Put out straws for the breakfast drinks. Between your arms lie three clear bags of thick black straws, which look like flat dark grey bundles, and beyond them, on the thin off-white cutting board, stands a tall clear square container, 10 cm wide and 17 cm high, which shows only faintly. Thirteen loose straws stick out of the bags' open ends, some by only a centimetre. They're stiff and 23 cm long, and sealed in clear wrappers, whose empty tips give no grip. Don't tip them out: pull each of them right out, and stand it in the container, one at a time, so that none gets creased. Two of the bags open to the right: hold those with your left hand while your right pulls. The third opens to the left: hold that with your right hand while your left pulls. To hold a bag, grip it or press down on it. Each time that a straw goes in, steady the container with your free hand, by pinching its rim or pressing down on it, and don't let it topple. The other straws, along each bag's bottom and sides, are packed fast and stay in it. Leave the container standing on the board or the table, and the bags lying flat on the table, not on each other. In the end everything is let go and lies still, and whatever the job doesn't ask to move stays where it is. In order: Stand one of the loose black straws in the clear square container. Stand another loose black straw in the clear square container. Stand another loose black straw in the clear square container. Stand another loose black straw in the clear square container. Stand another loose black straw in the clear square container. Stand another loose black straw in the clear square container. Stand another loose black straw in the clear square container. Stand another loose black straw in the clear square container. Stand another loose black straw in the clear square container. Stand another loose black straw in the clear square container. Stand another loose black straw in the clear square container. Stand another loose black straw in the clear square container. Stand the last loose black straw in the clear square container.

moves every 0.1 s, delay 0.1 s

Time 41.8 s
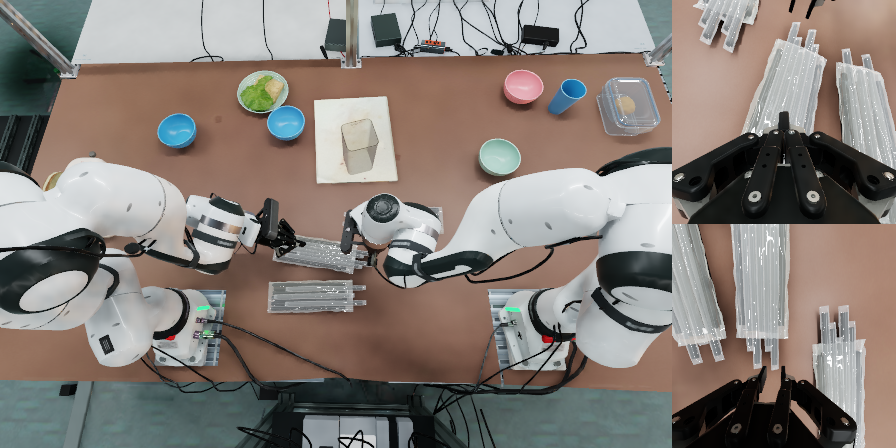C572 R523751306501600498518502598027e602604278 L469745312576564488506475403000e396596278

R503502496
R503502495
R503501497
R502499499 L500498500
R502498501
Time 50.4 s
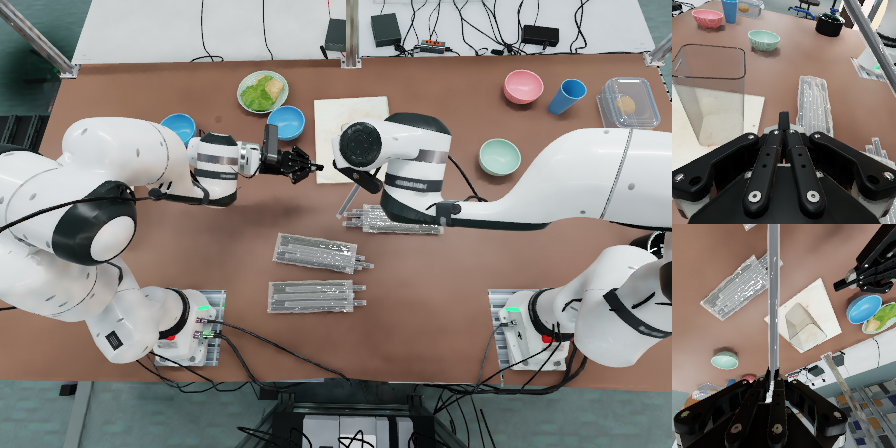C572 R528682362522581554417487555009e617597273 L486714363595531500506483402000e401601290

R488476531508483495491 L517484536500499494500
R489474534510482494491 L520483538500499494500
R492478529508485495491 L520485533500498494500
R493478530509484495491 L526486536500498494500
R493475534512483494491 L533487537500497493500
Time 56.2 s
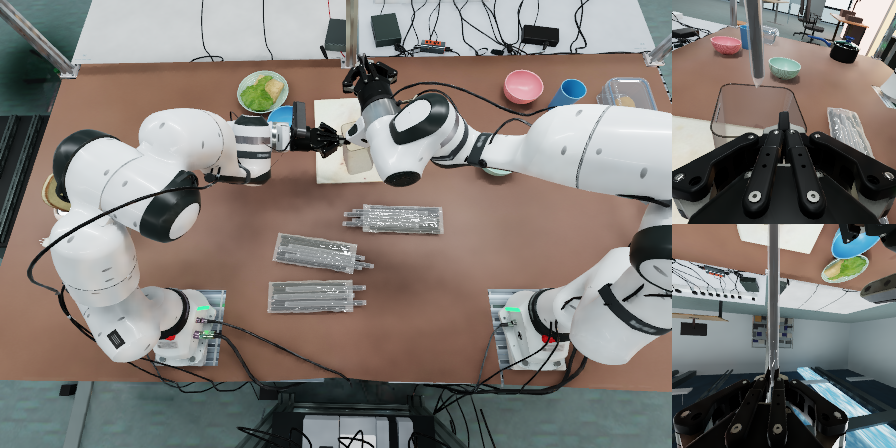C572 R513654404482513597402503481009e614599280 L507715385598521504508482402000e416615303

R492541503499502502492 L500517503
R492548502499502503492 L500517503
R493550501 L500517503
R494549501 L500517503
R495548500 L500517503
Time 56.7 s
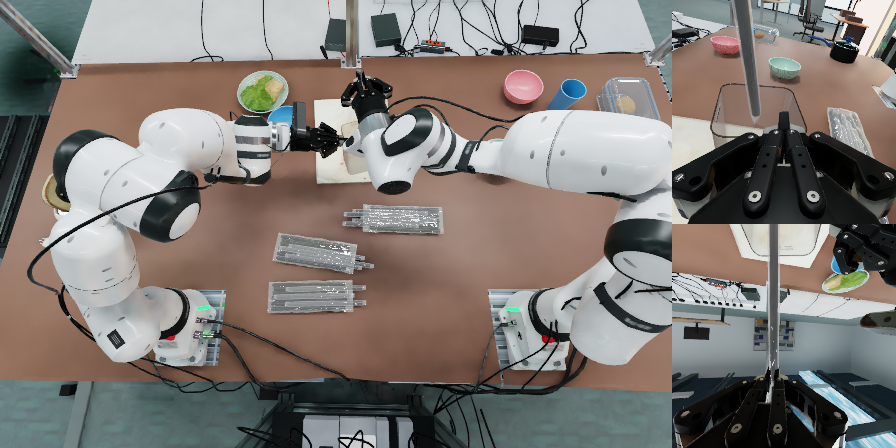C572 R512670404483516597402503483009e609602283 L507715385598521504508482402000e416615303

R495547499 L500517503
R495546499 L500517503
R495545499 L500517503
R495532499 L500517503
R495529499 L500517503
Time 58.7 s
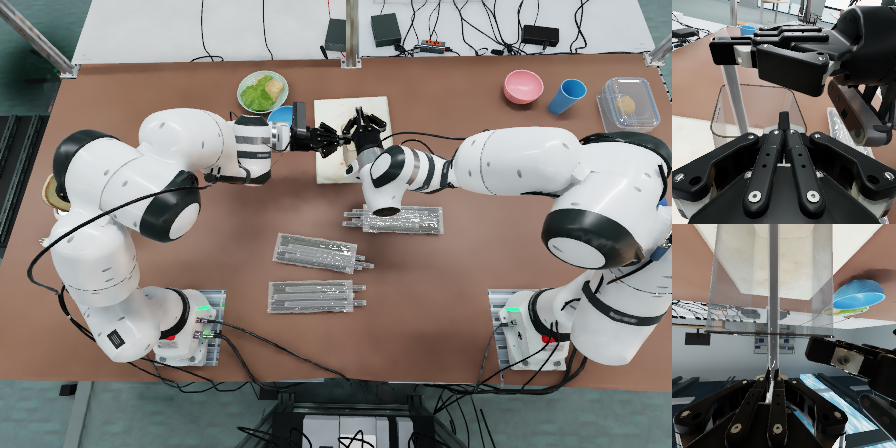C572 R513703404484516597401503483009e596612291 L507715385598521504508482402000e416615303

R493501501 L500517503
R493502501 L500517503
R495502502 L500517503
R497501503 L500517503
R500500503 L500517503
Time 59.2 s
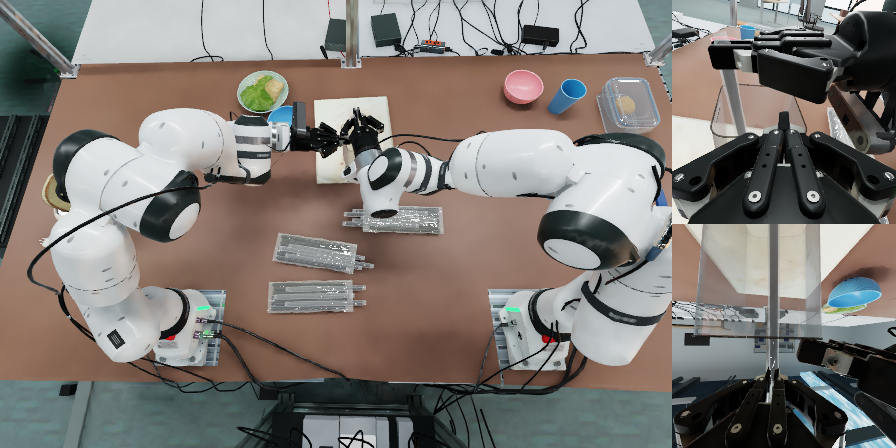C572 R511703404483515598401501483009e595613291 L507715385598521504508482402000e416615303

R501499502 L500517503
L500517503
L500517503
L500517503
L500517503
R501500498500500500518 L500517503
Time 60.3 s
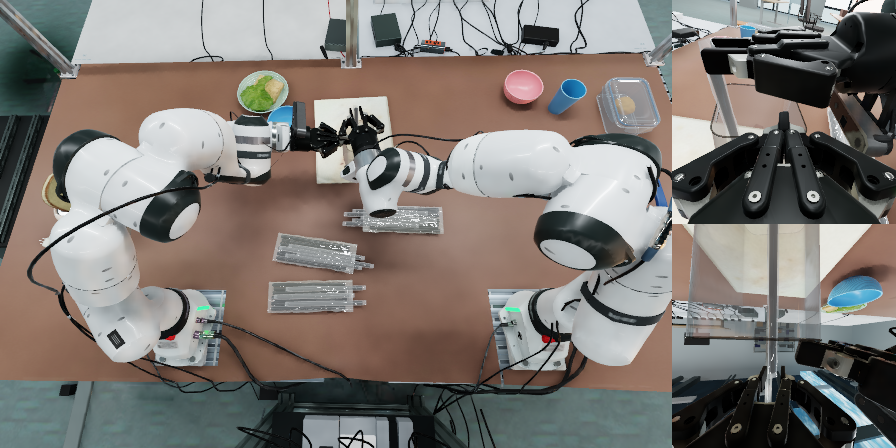C572 R510703404483514598401501483026e595614291 L507715385598521504508482402000e416615303

R514496464495503505500 L502506504501501501500
R521495457490507509500 L504496506502501500500
R528494452486511513500 L505483507503501498500
R530494448484512514500 L506470508504501496500
R531496446482512515500 L500467506504501496500
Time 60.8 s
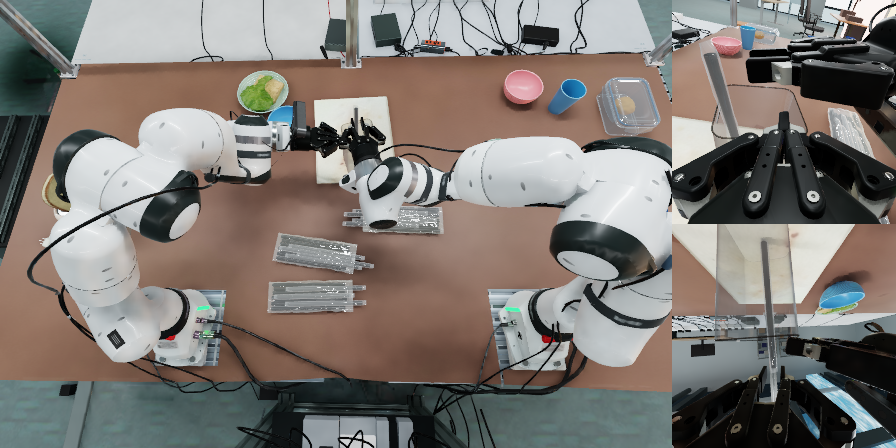C572 R512703394486520597401490488026e597610286 L508715385598521504507482402000e416615303

R531498446481513515500 L492467503504501496500
R531500446481513515500 L479474496503501497500
R529502446480513515500 L468481488502501498500
R528504446480514514500 L462488477501502500500
R527505446480514514500 L460491469
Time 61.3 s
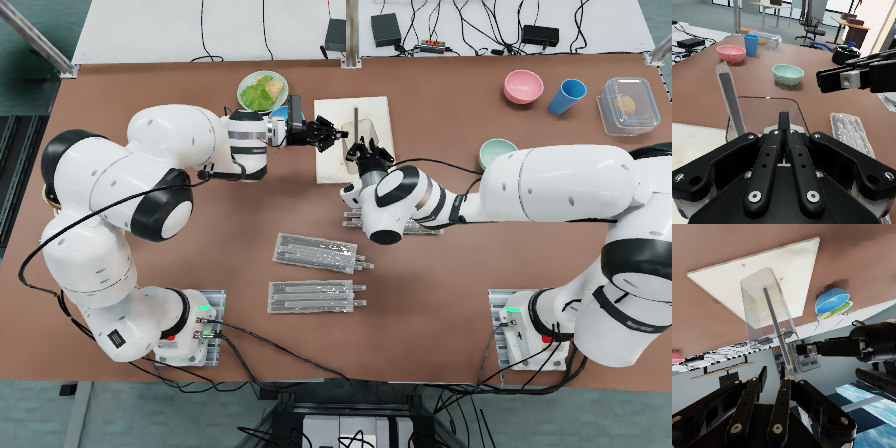C572 R519703376494539592405470507026e606602279 L504710387598520505508485402000e413612302

R525506446480514513500 L465493463500503501500
R524507446480514513500 L470494459500503502500
R523508446479515513500 L476496456500504503500
R522509446479516512500 L480498456500503504500
R521510446480516512500 L483500455499503505500
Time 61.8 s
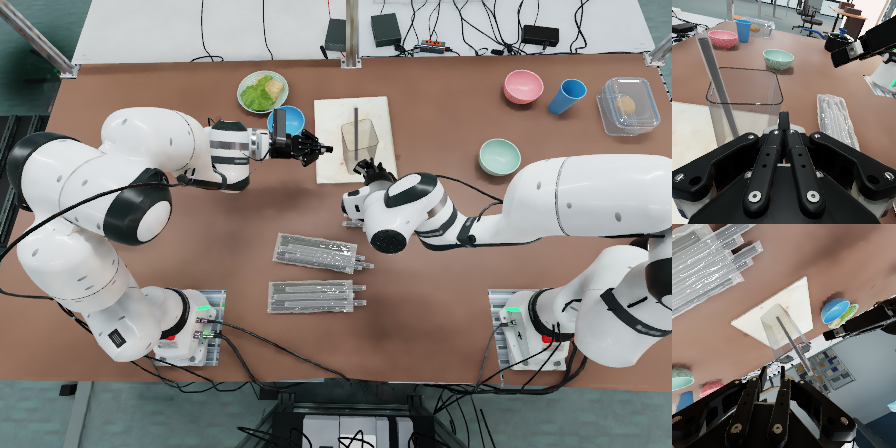C572 R524707359501561580415458533026e614598273 L493714376597524503507483402000e408607298

R519511446480516511500 L486502455499503506500
R517514447480516511500 L487502454499503506500
R516515447480516510500 L488502455500503506500
R514516448480517510500 L488502455500503506500
R512517449480518509500 L488502455500503506500
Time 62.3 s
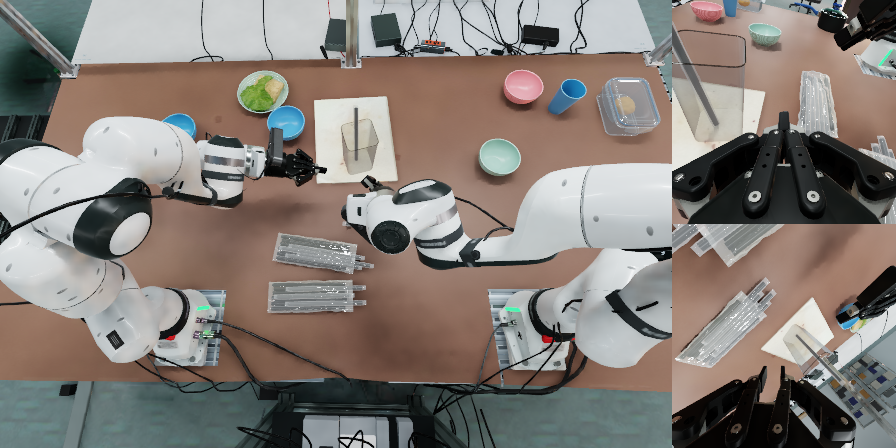C572 R527712342505579562431458560026e618596270 L488721361594534500507481402000e404603292

R510518450481518509500 L488502455499503505500
R509519450481519509500 L489501455499503505500
R507521451482520509500 L489501455499503505500
R506523451482520508500 L489501456499503505500
R503525452482520508500 L489501456500503505500
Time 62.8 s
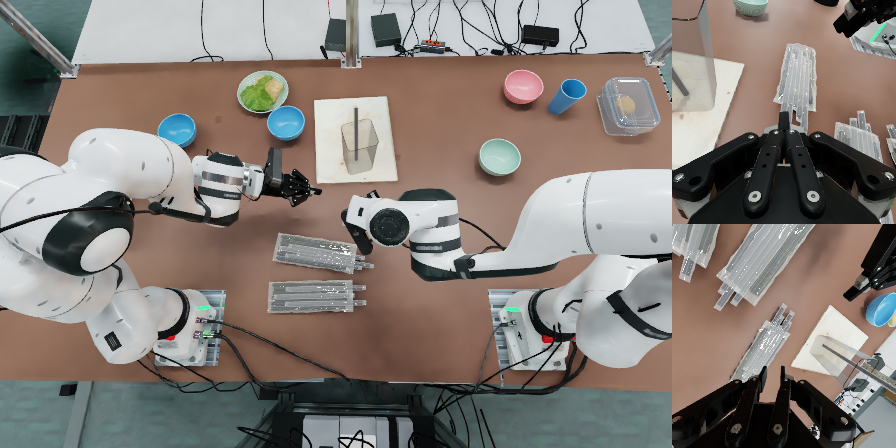C572 R529720327508591540453468582026e619595269 L483728347590543497507479402000e400600287

R501527453483521508500 L489501457500503505500
R498531455483522507500 L490501457499503505500
R495534456484522506500 L491501457499503504500
R492536457484523506500 L492501458499502504500
R490538458485523506500 L492502459499502504500
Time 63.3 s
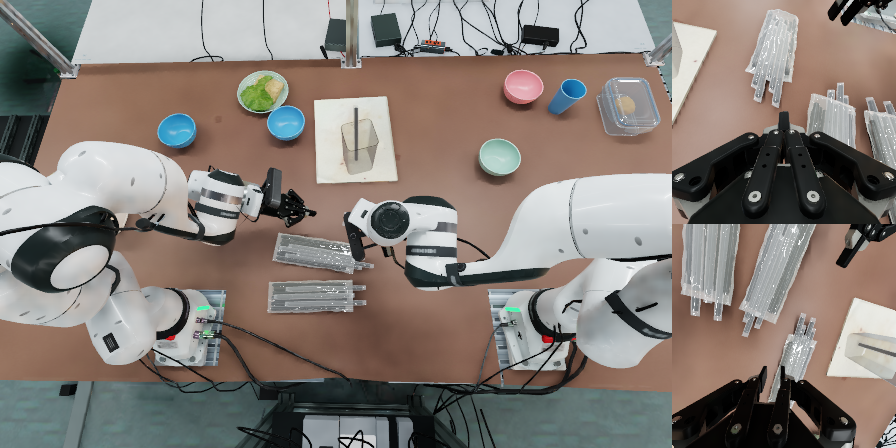C572 R528730313506598520481481596026e616596269 L478735331585552493505478403000e397597283

R489538460486524506500 L492502460499501504500
R489537463487523506500 L493501463499500503500
R492527471490517504500 L496497473
R494521476492513503500 L496498479500500501500
R495516480494510502500 L496499484500500501500
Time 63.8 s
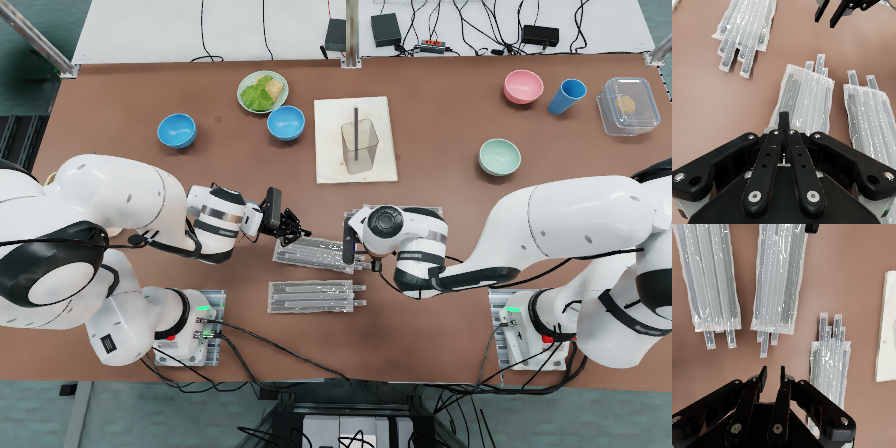C572 R524743302502600506508494600026e609599273 L474741318580560489505475403000e396596279

R496513481495509502500 L496500486500499501500
R496511483495507502500 L498499488500499501500
R497511485495505502500 L499498490
R498511487496504501500 L500498493500499499500
R499511488496503501500 L501498495500499499500
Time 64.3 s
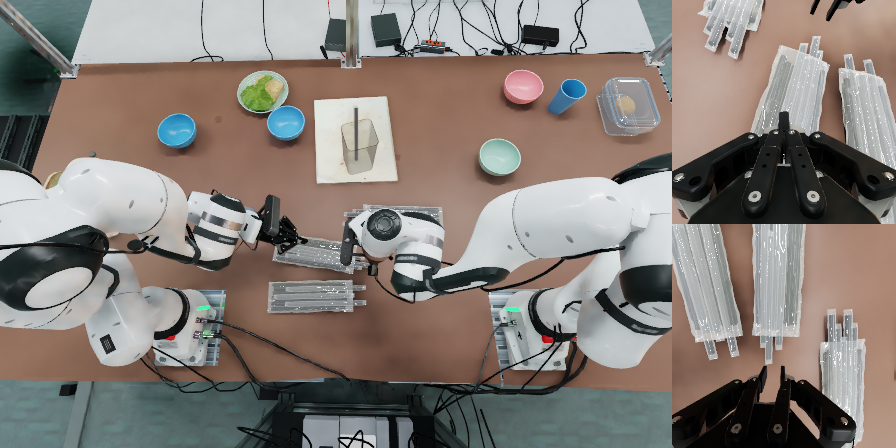C572 R523747300501600503516497599026e605601274 L471744314577563488506474403000e396596279

R500511489497502501500 L501499497
R500511489497502501500 L501500497500499500500
R500511489497502501500 L501501497
R500509490497502501500 L502501498
R501506491497502500500 L503499498
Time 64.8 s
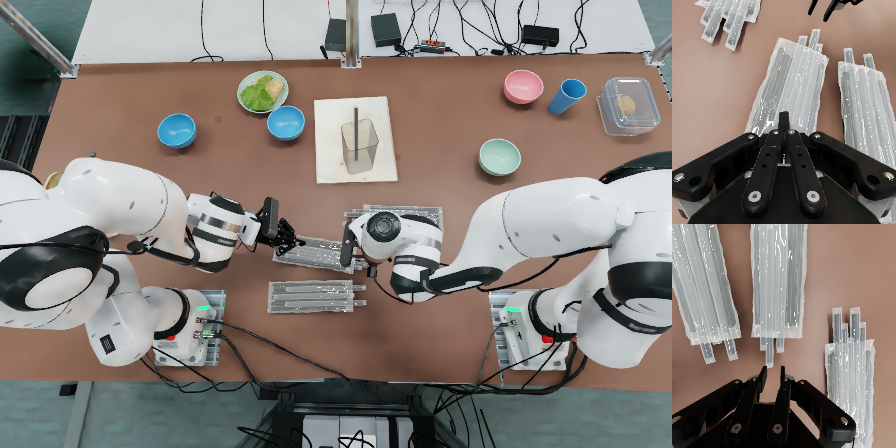C572 R522751299500600502517498599026e603603275 L469746312576564488507474404000e396596279

R501503491497502500500 L504499499
R500501492 L505498500
R500500492 L505498500
R500500492 L505498500
R500500492 L505498500
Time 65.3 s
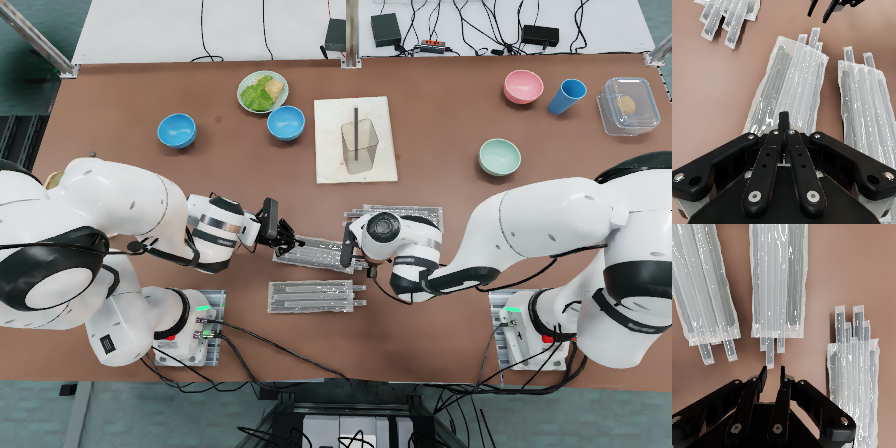C572 R522752298500600501518499598026e602603276 L469746312576564488507474404000e396596279

R500500494 L504498500
R501500496 L503498501
R502500499 L502498501
R503500501 L501499502
R503500502 L501499502
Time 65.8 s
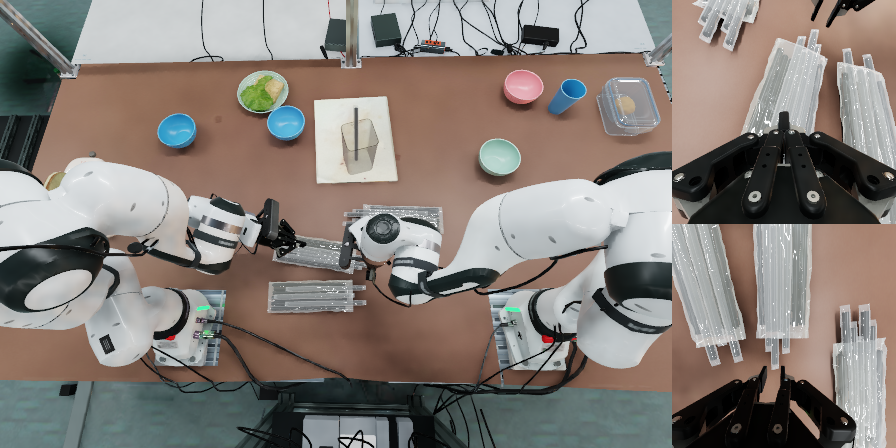C572 R522752296500600500519500598026e602603275 L470746312576564488507474404000e397596279

R502500502 L501499502
L501499502
L501499502
hold
hold
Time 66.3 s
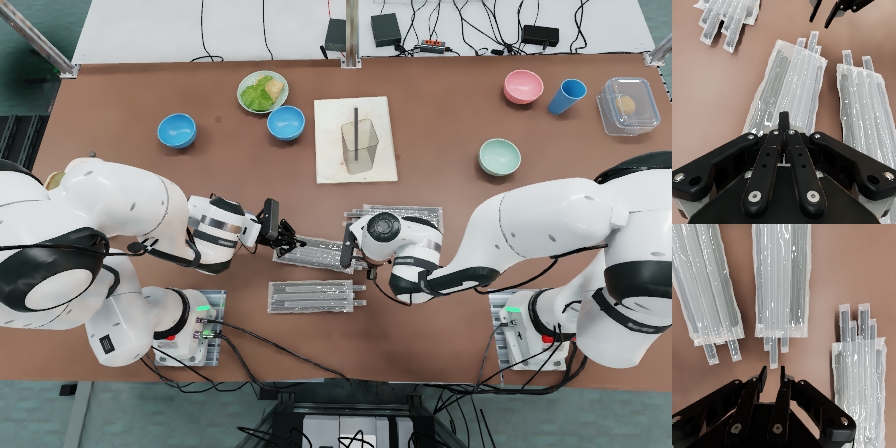C572 R522752297500600499519500598026e602603276 L470746312576563488507474404000e397596279

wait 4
R500508499 L496506498499501502500
R499517498 L492512496498501503500
R497525498 L490516495498501504500
R493531498 L489517494498501505500
R488527500 L490516494498501504500
R483521503 L491514495498501504500
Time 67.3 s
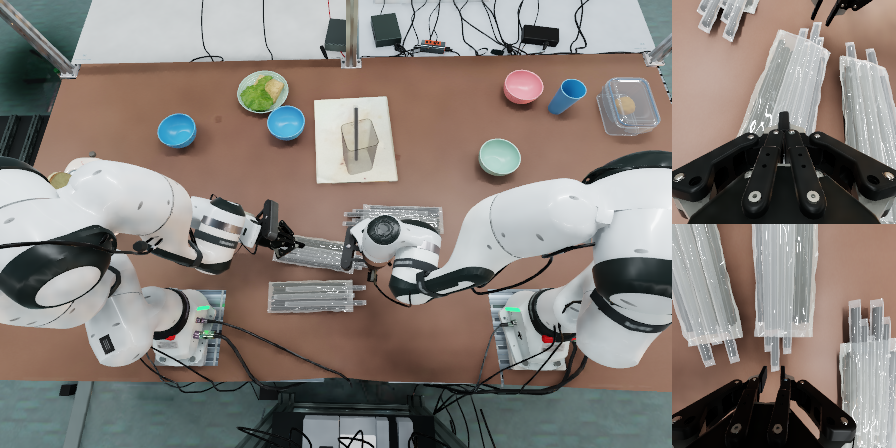C572 R523757295500600498518502598026e600605277 L468749311575565488508473404000e399597280

R483512505 L492512495498501503500
R484507505 L492511496498501503500
R488504504503499501500 L492511496498501503500
R491503504503499500500 L491512495498501504500
R492503503503499500500 L491512495498501504500
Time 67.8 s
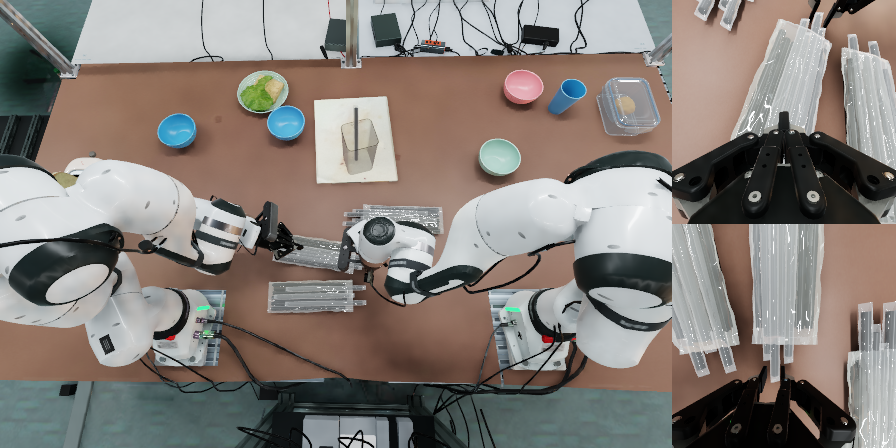C572 R521761296500600497519503598026e596608279 L467751311574566487508472404000e400598281

R492503503 L491512495498501504500
R494503504503500500474 L491512495498501504500
R497504504502500500474 L491512495498501504500
R499503503501501500474 L491511495498501504500
R500502502501501500491 L492511495499501504500
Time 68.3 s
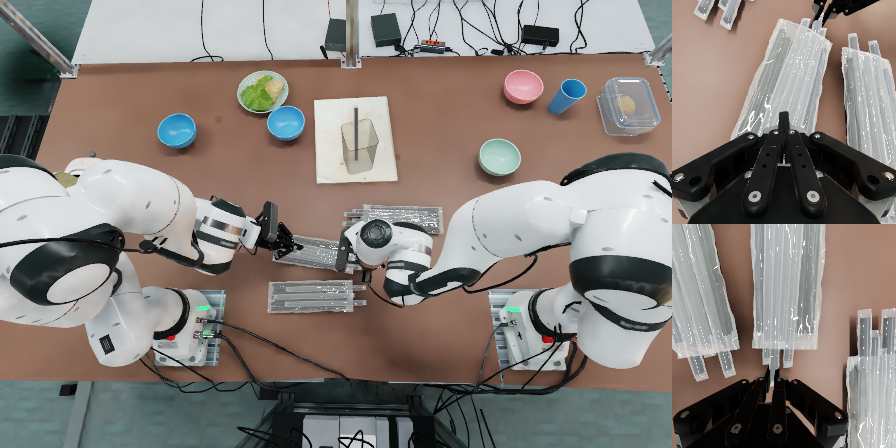C572 R519761296500600499517501598009e595608278 L467751310574566487508472404000e400598281

R500501501501501500491 L492511495499501504500
R501500501500500500491 L492511495499501504500
R503490498 L489511494499501504500
R506478495 L487511493499501504500
R517479492 L487511493499501504500
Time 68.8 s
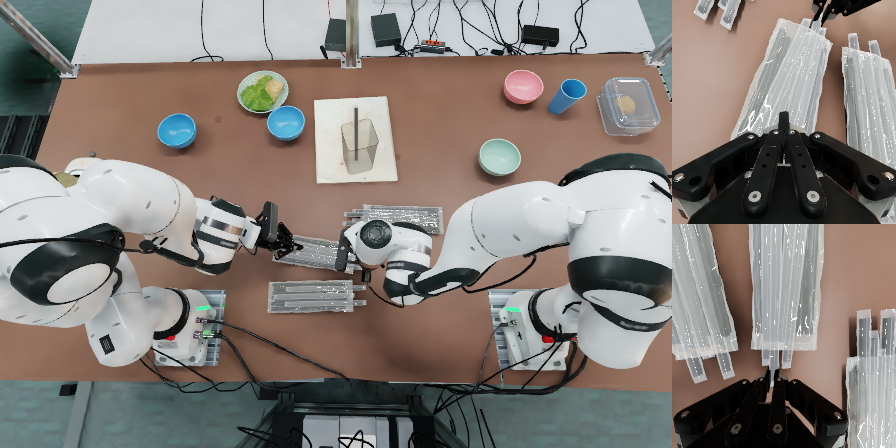C572 R519761296500600500518500598009e595608278 L467751310574566487508472404000e400598281

R528480490 L487511493499501504500
R543485487 L487511493499501504500
R554488486 L487511493499501504500
R558490488 L487511493499501504500
R560490491 L487511493499501504500
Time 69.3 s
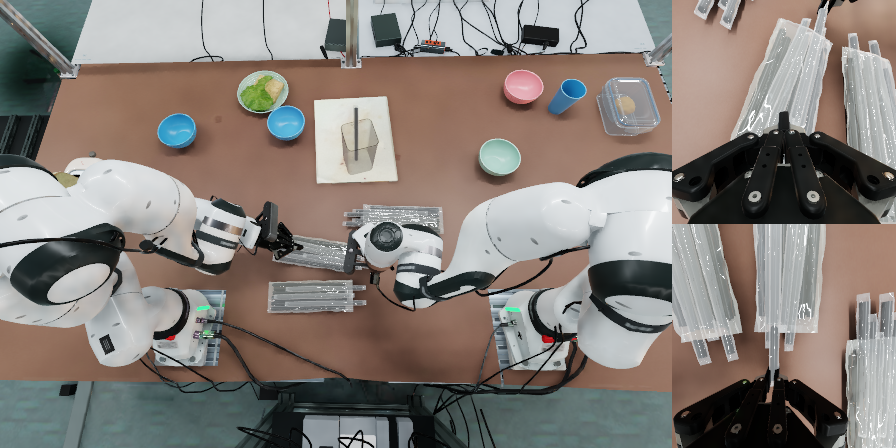C572 R527759294501600500517500598009e600605276 L467751310574566487508472404000e400598281

R561490493 L487511493499501504500
R560489493 L487511493499501504500
R559487492 L487511493499501504500
R558485492 L487511493499501504500
R558482494 L487511493499501504500
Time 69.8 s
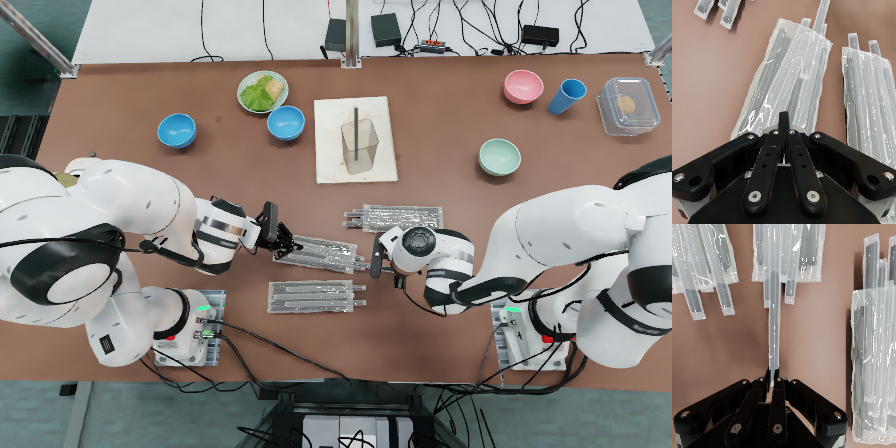C572 R545759291502600500518500598009e609600273 L467751310574566487508472404000e400598281

R558480497 L487511493499501504500
R551475504 L487511493499501504500
R544471509 L487511493499501504500
R531461507 L487511493499501504500
R523453502 L487511493499501504500
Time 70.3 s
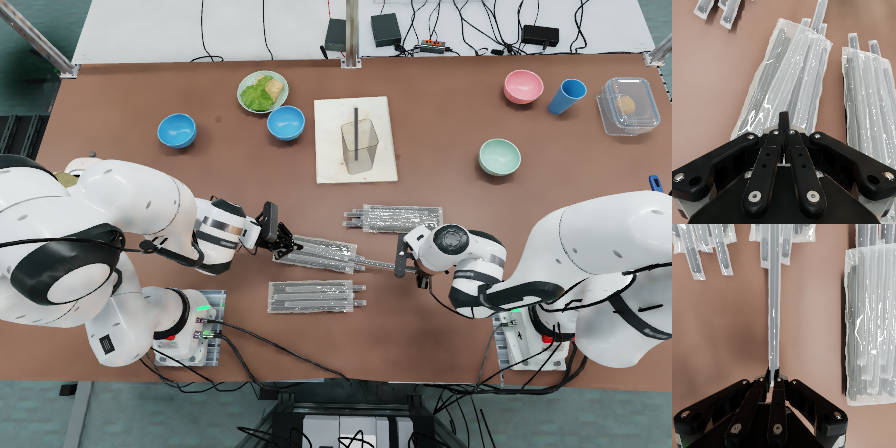C572 R559754291501600500518500598009e621595267 L467751310574566487508472404000e400598281

R512453501500497499492 L494500496500501501500
R506457502501495498492 L500489499501501498500
R499463506500492496492 L508477503503501495500
R493468510500489494492 L515464507504501492500
R489470515500487492492 L522452510506501489500
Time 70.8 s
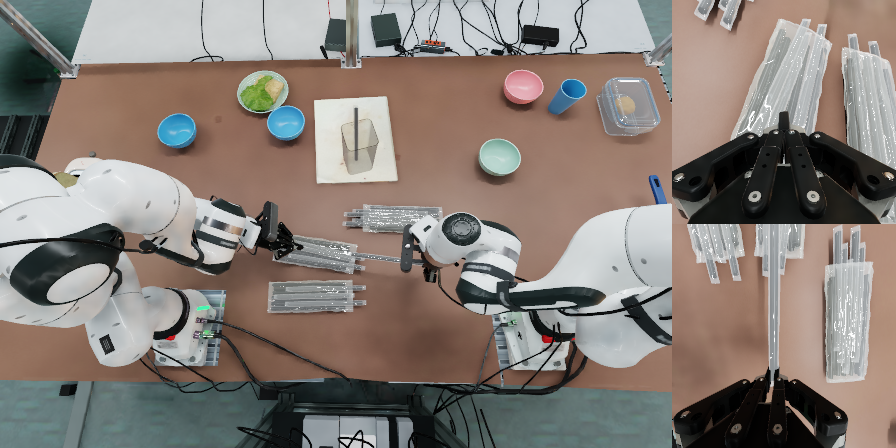C572 R561741293504600501514499599009e635592260 L467751311574566487508472404000e400598280

R493479512500490494492 L519454508505501490500
R488473523501487491492 L521448514505500488500
R484467533502482488492 L523443521506500487500
R481463539502481487492 L520448526505500487500
R478465540501481487492 L516454529504499488500
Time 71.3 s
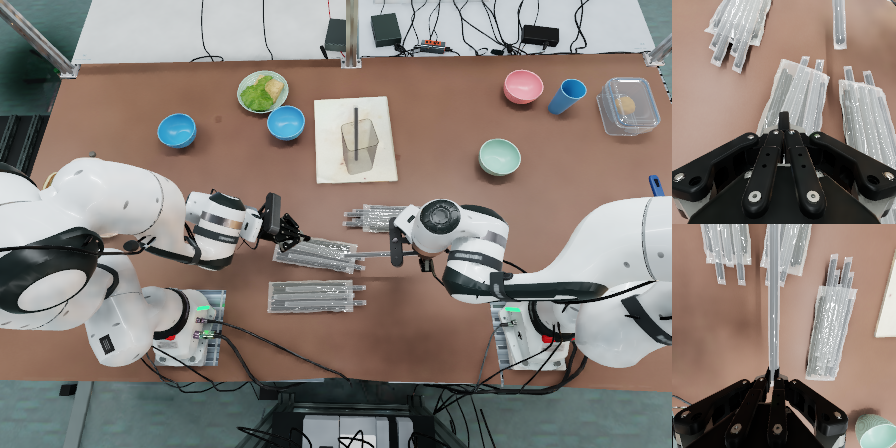C572 R556729301513599505497495600009e635592260 L474740316580559490506477403000e395596278

R480469538500482488492 L511462529503499490500
R487482526499487491492 L507471520502499493500
R488482525500487491492 L506473521501500493500
R489480527500486491492 L507474523501500493500
R487473530501484490492 L507474528501499493500
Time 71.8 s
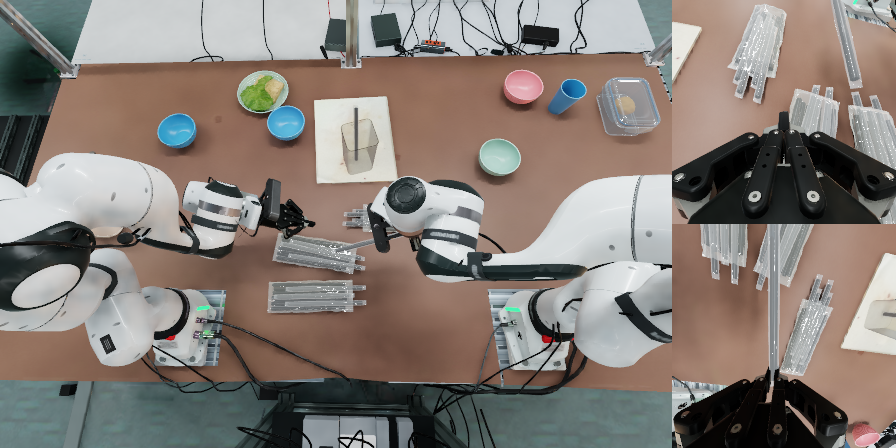C572 R548719313523597511479494597009e628593264 L478732325585553493505480402000e392595278

R484469533501482490492 L507475531500499493500
R483468535501482491492 L508477532500499493500
R483470534501482491492 L508479532499499494500
R484471534502482491492 L508481533499499494500
R485471534502482491492 L509481533499500494500
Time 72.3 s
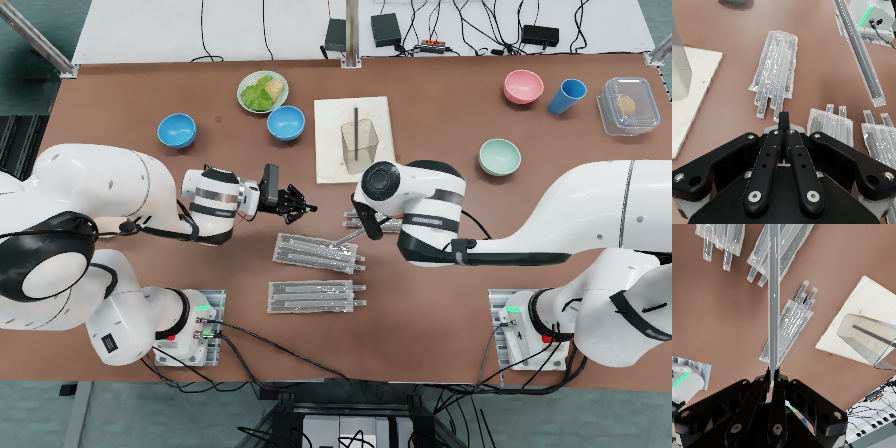C572 R542707325528593522458492590009e623594267 L481726335588546496505481402000e393596280

R485471533502482491492 L509481532499500494500
R486470534503482491492 L509481533499500494500
R486470535503481491492 L508480533499499494500
R487472533503482492492 L508480532499499494500
R488472533503482492492 L508479532499499494500
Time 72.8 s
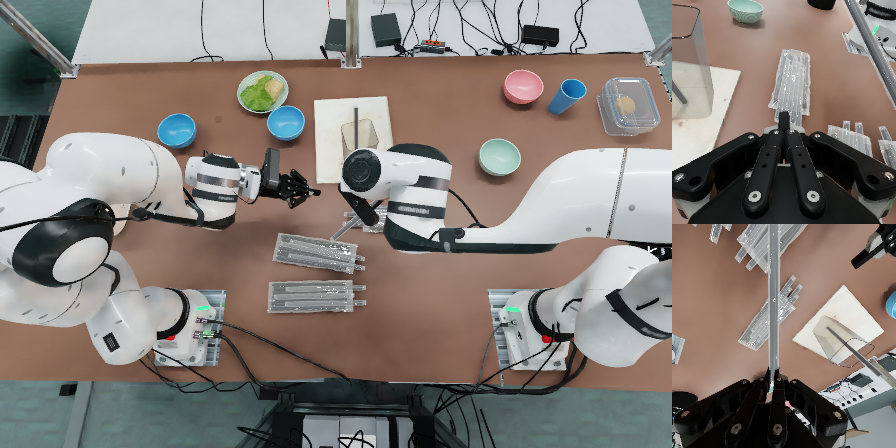C572 R535696339530589535439490578009e619596270 L483722346591541498506482402000e396598284

R488471535504482492492 L508479533499500494500
R490472533504483492492 L508479531499500494500
R490472534505483492492 L508479533499500494500
R490472535506482493492 L508479533499500494500
R491475533505483493492 L507480531499500494500
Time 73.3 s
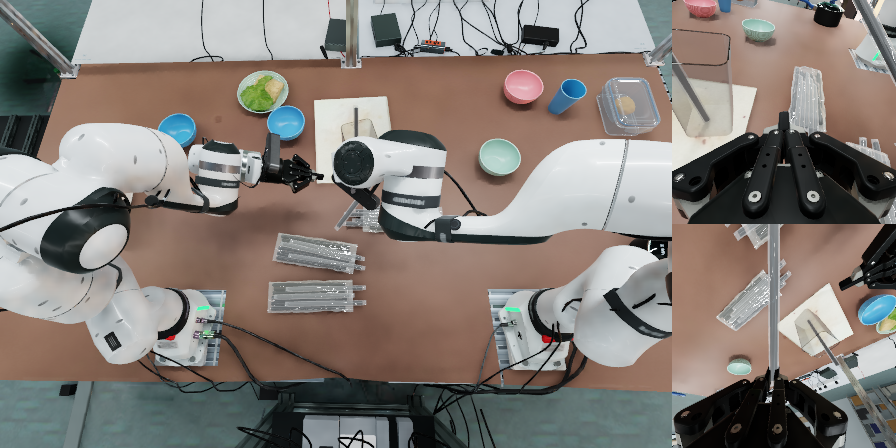C572 R530686352528583549423489562009e617596271 L486718357594535500506483402000e400600288

R490476534506482494492 L508478534500500494500
R490475537507482494492 L509477537500499493500
R492480530506485495492 L508479532499499494500
R494480531506485495492 L512478535499499493500
R493478533508483494492 L516478538499499493500
